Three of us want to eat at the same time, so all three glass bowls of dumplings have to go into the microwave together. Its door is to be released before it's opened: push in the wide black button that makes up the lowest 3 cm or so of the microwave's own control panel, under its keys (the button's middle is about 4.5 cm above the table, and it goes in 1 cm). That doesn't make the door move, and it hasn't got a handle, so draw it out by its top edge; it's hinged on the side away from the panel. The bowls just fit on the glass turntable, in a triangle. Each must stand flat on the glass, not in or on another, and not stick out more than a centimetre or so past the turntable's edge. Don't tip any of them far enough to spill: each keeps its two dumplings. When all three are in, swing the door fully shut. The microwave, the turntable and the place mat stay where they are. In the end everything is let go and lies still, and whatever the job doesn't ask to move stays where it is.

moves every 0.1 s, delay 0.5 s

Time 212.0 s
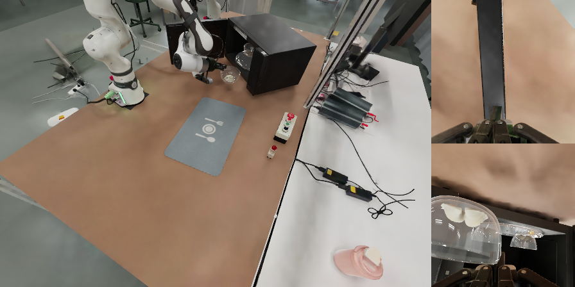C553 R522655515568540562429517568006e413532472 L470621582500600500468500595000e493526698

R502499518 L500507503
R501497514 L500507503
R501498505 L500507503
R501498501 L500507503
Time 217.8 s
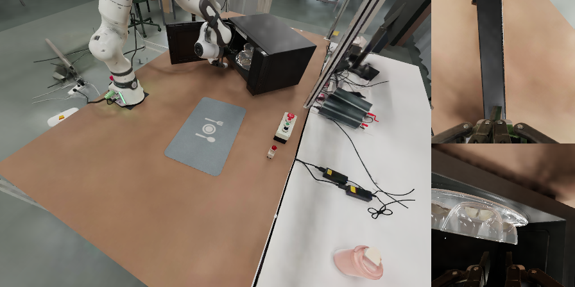C553 R539656560565535568424520562025e434545481 L470621582500600500468500595000e493526698

R491496492 L500507503
R495498498 L500507503
R497500500 L500507503
L500507503
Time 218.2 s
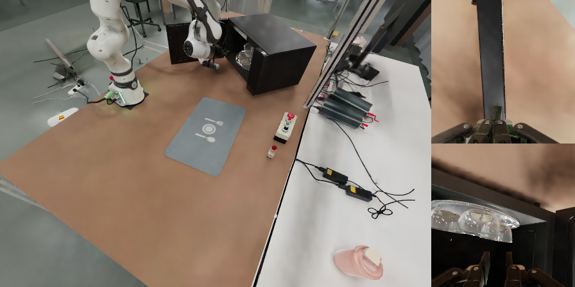C553 R526653548563539567423518561025e421536478 L470621582500600500468500595000e493526698

L500507503
L500507503
L500507503
L500507503
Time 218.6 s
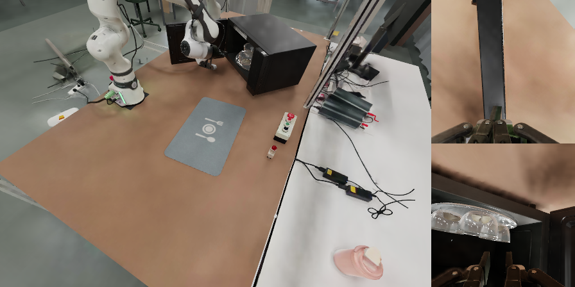C553 R523652545562540568422517561025e417534478 L470621582500600500468500595000e493526698

L500507503
L500507503
L500507503
R501500493500500500540 L502511503
R501500485500500500540 L503514502501499501500
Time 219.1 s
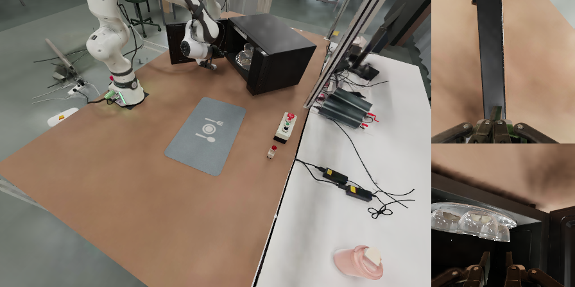C553 R523652545562539568422517561025e417534478 L470621582500600500468500595000e493526698

R503499470500500500540 L505514496501495501500
R503498461500500500540 L507514492502493500500
R504497448500500500540 L510514487503491500500
R503497441500500500534 L511514484502489500500
R503497437500499500524 L515514480502486500500
R504497437501499500515 L517514479502485499500
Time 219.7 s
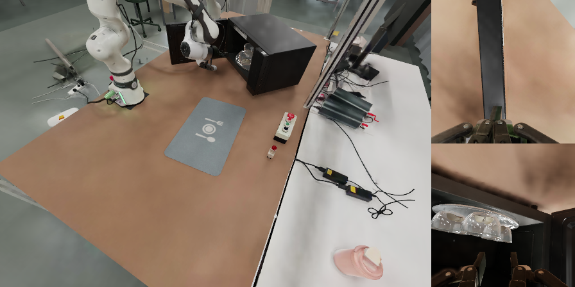C553 R524652541562540568422518561041e417534477 L470621581500600499466501594000e494526697

R505497439501499500507 L521514477503483500500
R505497439 L523514477502482500500
R505498447 L525514478502482500500
R505498453 L526515480502483499500
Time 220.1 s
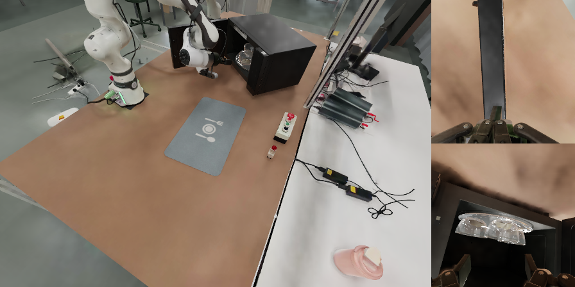C553 R525651518562540567423518561077e413532472 L474621573499600499452500588000e498527690

R504499464 L528515482503483500500
R504499470 L529515483503482500500
R503500481 L530515486502482500500
R503500488 L531515488502483500500
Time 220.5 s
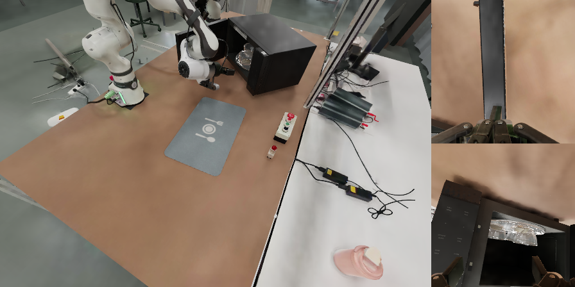C553 R527649491562539568423518561087e413532465 L482621561499600499430500572000e505529679

R502501495 L531515491502483500500
R501501498 L533515492503482500500
L534515494503482500500
L534515496502482500500
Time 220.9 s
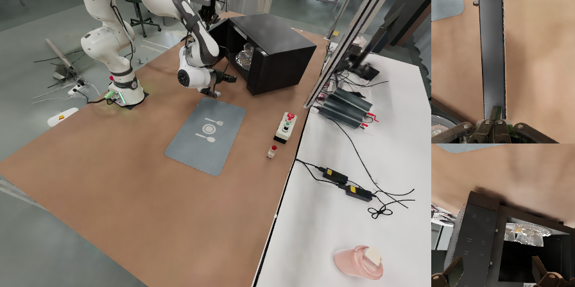C553 R528649476562539568422517561087e414533460 L495621552499600499413500550000e511533671

L535515499502482500500
L534515501502483501500
L533515504502483501500
L531515506502484501500
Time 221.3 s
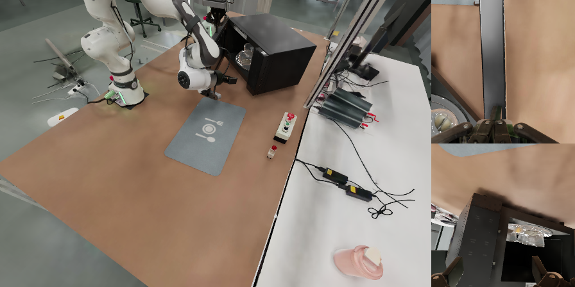C553 R529649475562539568422517560087e414534459 L509621546499600499403500524000e515536667

L527515507502486501500
L524515508502487501500
L521515509502488501500
L517515509501490501500
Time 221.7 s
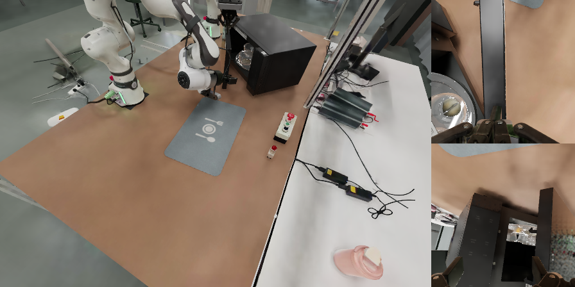C553 R529649474562539568422517560087e414534459 L524621544500600499400500497000e518538665

L512513508501493501500
L509512507501494501500
L506512506502496501500
L504512506502497501500
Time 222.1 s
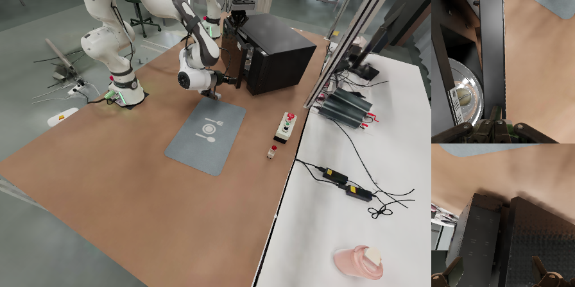C553 R529649474562539568422517560087e414534459 L536621546500600499403500475000e520538665

L502512505
L501512505501498501500
L501512505
L501512505501498501500
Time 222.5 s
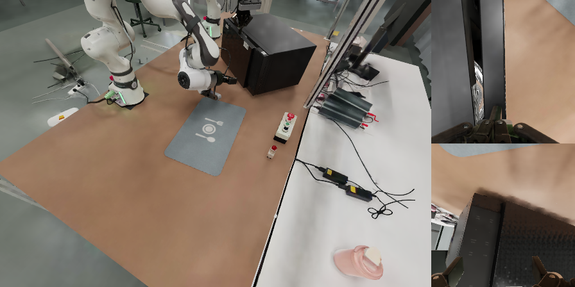C553 R529649474562539568422517560087e414534459 L542621548500600499406500465000e521537666

L501512505
L501512505
L501512505501499501500
L501512505
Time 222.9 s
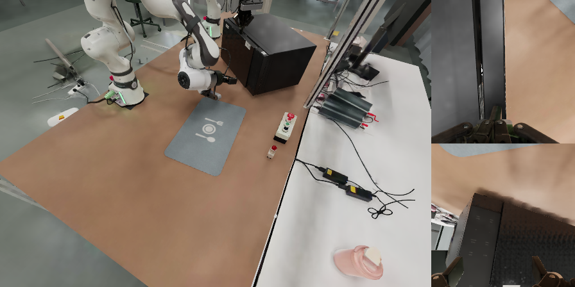C553 R529649474562539568422517560087e414534459 L543621548500600499407500462000e522537667

L501512505
L501511505
L501506505
L501502505
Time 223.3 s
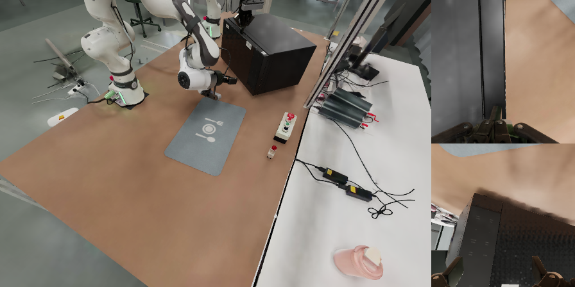C553 R529649474562539568422517560087e414534459 L544621549500600499408499461000e522537667

L501497505
L500491503
L499492500
L499496500
L499501500
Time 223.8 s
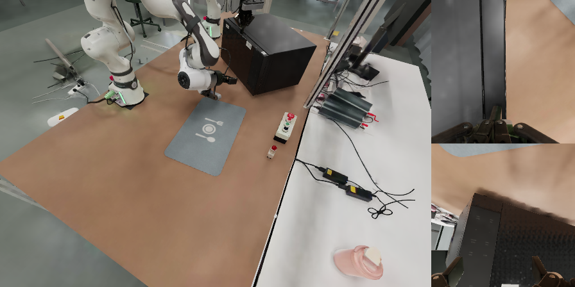C553 R529649474562539568422517560087e414534459 L544621549500600499408499460000e522537667

L499501500
hold
hold
L500491500500500500540
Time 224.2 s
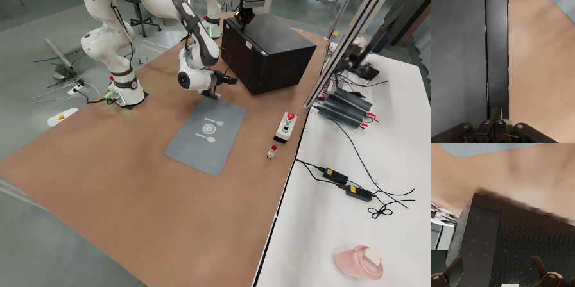C553 R529649474562539568422517560087e414534459 L545619550500600500408500460000e521537667

L500483501500500500540
L500472501501500500540
L499469501501500501540
L499476500500500501540
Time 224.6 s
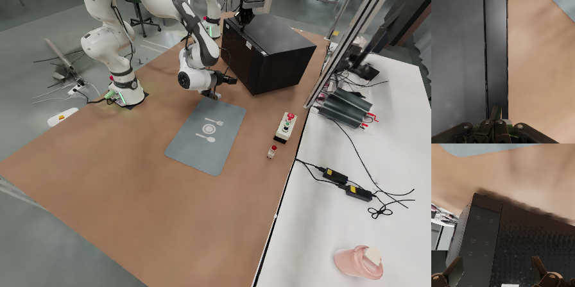C553 R529649474562539568422517560087e414534459 L545619550499600500408499460000e521537667

L500486500500500500540
L499497500501500500540
L499499500501500500536
L500500499500499500527
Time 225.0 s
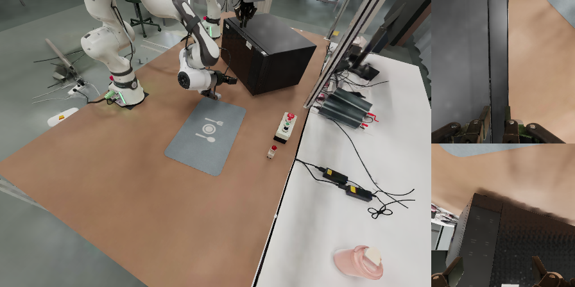C553 R529649474562539568422517560087e414534459 L545611550500600500408499460027e521537668

L501500500500499500517
L501500500500500500507
hold
hold
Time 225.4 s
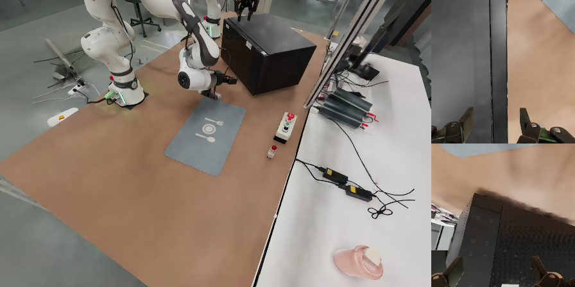C553 R529649474562539568422517560087e414534459 L544605550499600500408499460065e521537668

hold
hold
hold
hold
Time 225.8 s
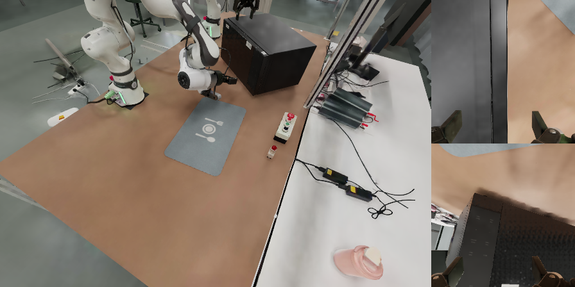C553 R529649474562539568422518560087e414534459 L545605550499600500409499459087e521537667

hold
hold
hold
hold
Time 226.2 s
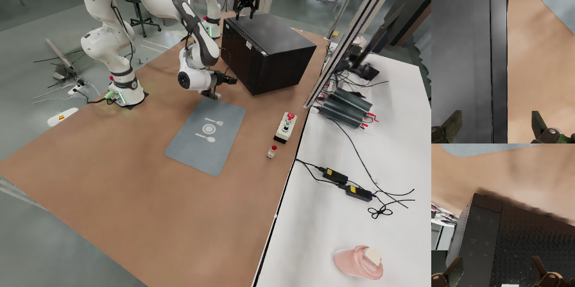C553 R529649474562539568422517560087e414534459 L545605550499600500409499459087e521537667

hold
hold
hold
hold
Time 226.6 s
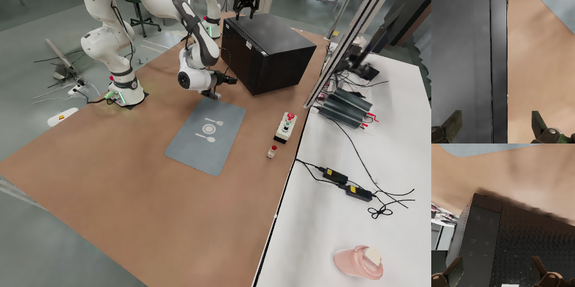C553 R529649474562539568422517560087e414534459 L545605550499600500409499459087e521537667

done
